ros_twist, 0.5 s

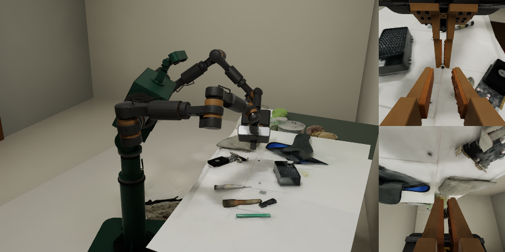R 625 -53 118, 8 72 -69, -99 10 -1, 3. L 630 -15 139, -8 -81 -58, -100 10 0, 17. Base. Head -14 62. Camera 482 -1759 820, -9 93 -34, 100 10 0

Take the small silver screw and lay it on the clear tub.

right_twist: {linear: {x: 0.000, y: 0.000, z: 0.001}, angular: {x: 0.00, y: 0.00, z: 0.00}}
right_gripper: {position: 0.000}
left_twist: {linear: {x: -0.001, y: -0.016, z: -0.010}, angular: {x: 0.00, y: 0.00, z: 0.00}}
left_gripper: {position: 0.016}
cmd_vel: {linear: {x: 0.000, y: 0.000}, angular: {z: 0.000}}
head: {pan: 0.00, tilt: 0.00}
